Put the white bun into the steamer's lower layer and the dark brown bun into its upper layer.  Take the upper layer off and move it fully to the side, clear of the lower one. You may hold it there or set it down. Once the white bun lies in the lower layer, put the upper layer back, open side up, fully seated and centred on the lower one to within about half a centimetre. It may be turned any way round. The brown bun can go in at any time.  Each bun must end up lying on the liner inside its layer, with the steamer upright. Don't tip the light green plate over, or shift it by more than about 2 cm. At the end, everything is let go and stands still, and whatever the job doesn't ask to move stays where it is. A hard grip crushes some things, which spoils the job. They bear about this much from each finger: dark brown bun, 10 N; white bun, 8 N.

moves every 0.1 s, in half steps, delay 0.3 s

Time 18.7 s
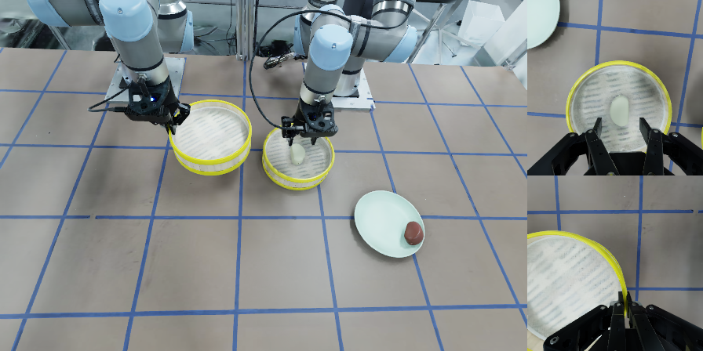C560 R446641362500600500400500497008 L536654364500600500401500489064

L500490498
L500490498
L500490498
L500490498
L500490498
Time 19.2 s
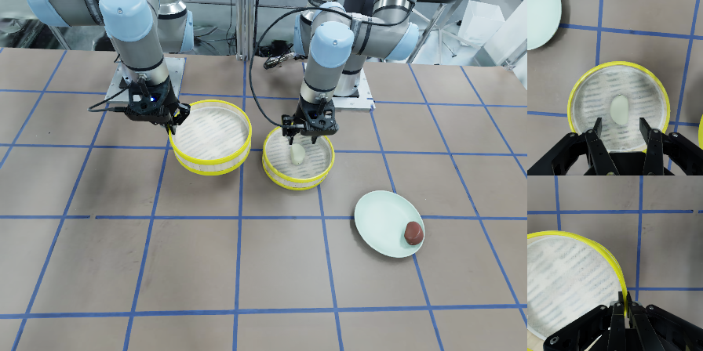C560 R446641361500600500400500497008 L536652364500600500401500489064

L500490498
L500490498
L500492498
L500494498
L500496498
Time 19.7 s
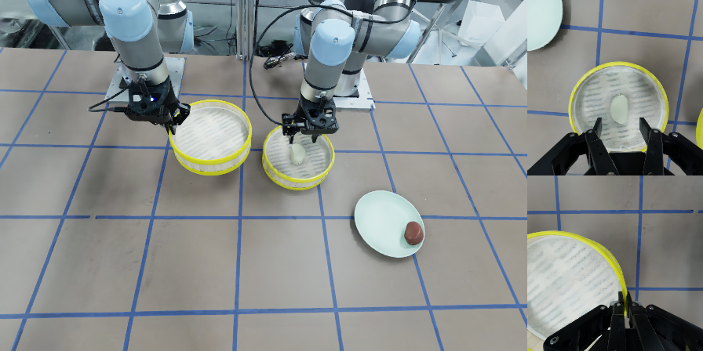C560 R446641361500600500400500497008 L536651364500600500401500489064

L500496498
hold
hold
hold
hold
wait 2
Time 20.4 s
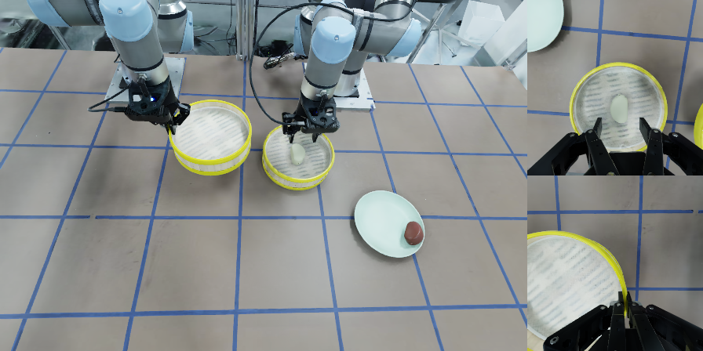C560 R446641361500600500400500497008 L537650364500600500401500490064

L504502493500502498500
L516504473497506497500
L538506441494514492500
L564510406488522489500
L593512369485532484500
L624516342483540478500
L653520321482546471500
L680522311483550465500
L646518355488538473500
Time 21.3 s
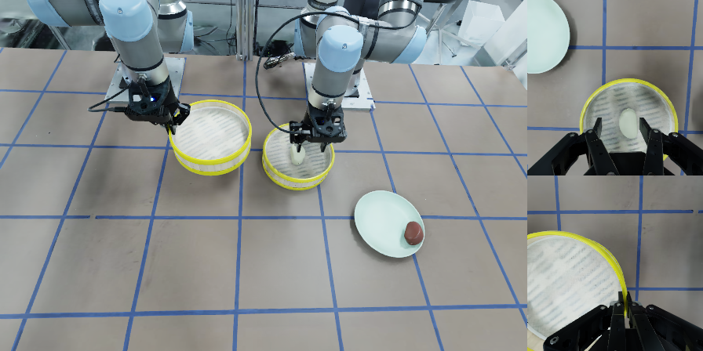C560 R446641361500600500400500497008 L543651354504600495400504498064

L662520356491540469500
L677522362493540466500
L700526361496542462500
L713528368499542459500
L713530384501538459500
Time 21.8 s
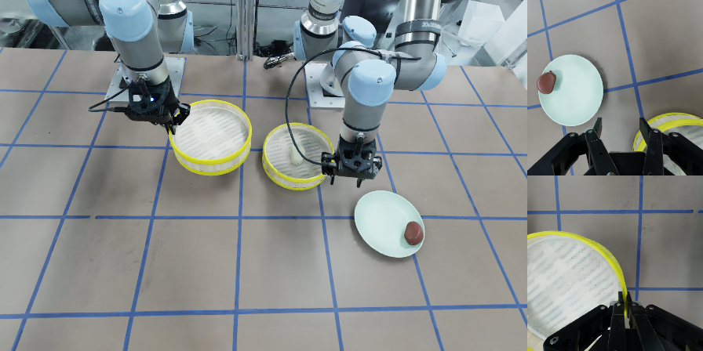C560 R446641361500600500400500497008 L569654327518597484405521522064

L696528405503534462500
L666524427503528468500
L624518450503520476500
L581512469504512484500
L547508484502506490500
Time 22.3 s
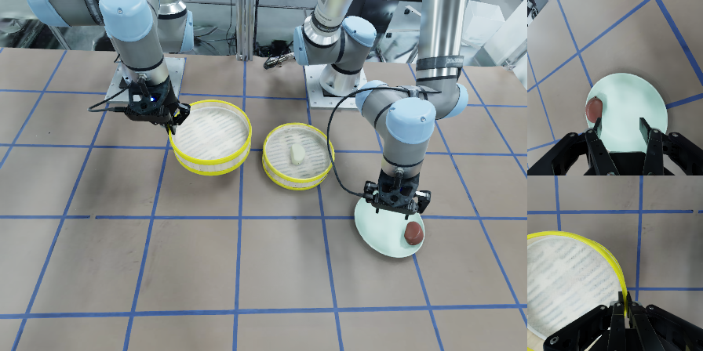C560 R446641361500600500400500497008 L597657310532592479416538538064

L525506491501504494500
L511504496
L505504497
hold
hold
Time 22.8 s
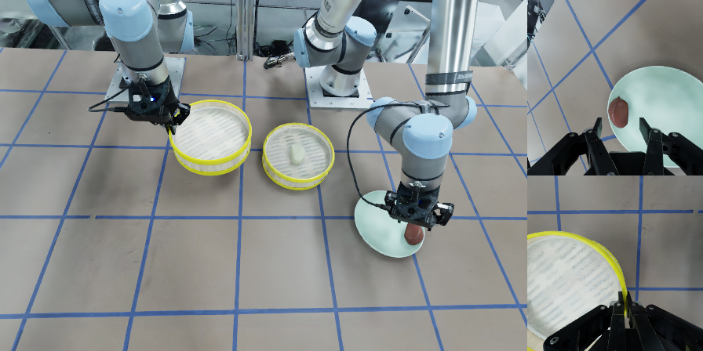C560 R446641361500600500400500497008 L609659305538590478422544544064

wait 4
R522500493
R584498480499500496493
R673498471498500491493
R766502474497500487493
R735504484498500489493
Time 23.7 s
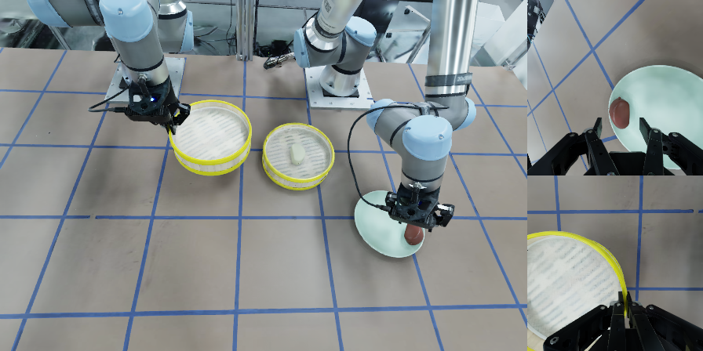C560 R446642361500600500400500497008 L610659305539589478423545545064

R779514508499500487493
R708512514500500490493
R724518534502500490493
R692518539502500490493
R644514533502500492493
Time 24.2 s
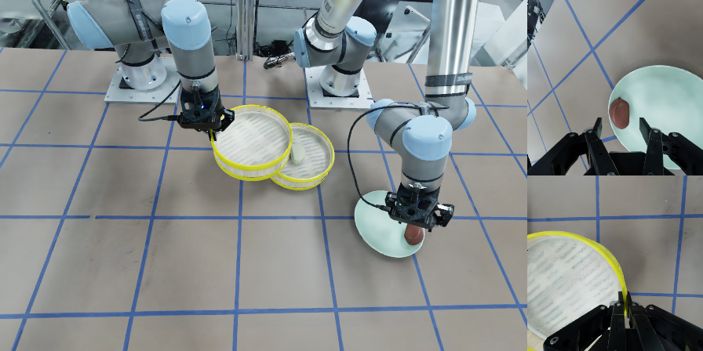C560 R478642358505600499400505497008 L610659305539589478423545545064

R595508524
R554504514
R527500506
R514500501
R508498500
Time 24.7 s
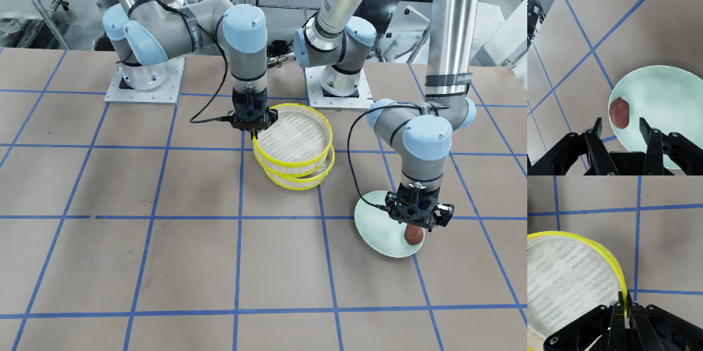C560 R504645363509600501400509497008 L610659305539589478423545545064

R504498499
hold
hold
hold
hold
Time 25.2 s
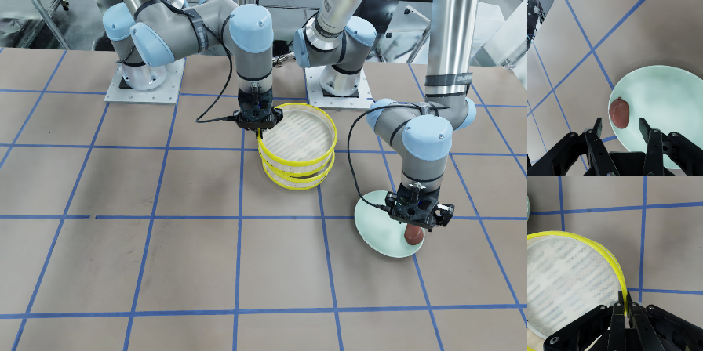C560 R505645364510600500401510497008 L610659305539589478423545545064

hold
R498512500500500498493 L502504500
R498524500501500496493 L504508499
R498528500501500494493 L504510499
R500532502 L507516497
R500532502 L507520497
R503524503 L507522497500502498500
R508518502 L507524497
R512512503500500502493 L509524496
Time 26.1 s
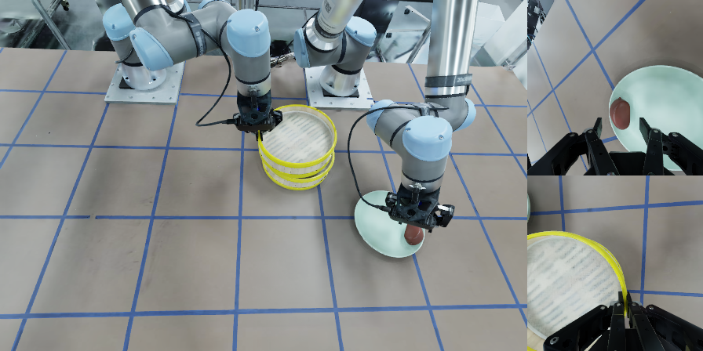C560 R506647363512599500401512497008 L610660304539589477423545545064

R514508503 L509526496498502498500
R516506502 L509526496
R518504500499500504493 L509526496
R518504500 L511526496
R518504502 L511526496498500498500
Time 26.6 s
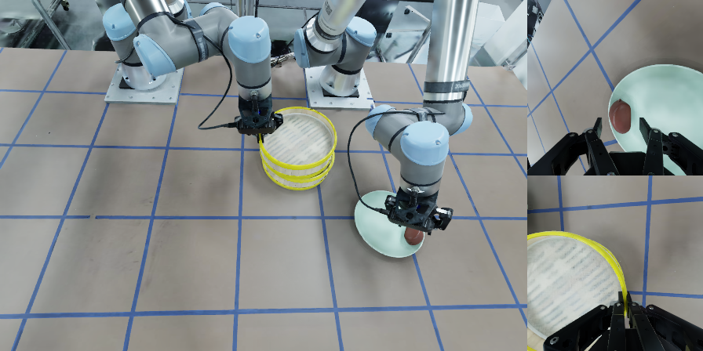C560 R507650364512599501401512497008 L611663304539589477424546545064

R516504502 L511526496
R516502502 L511524496
R514502503 L511528496
R500500500 L500500500
R500500500 L500500500
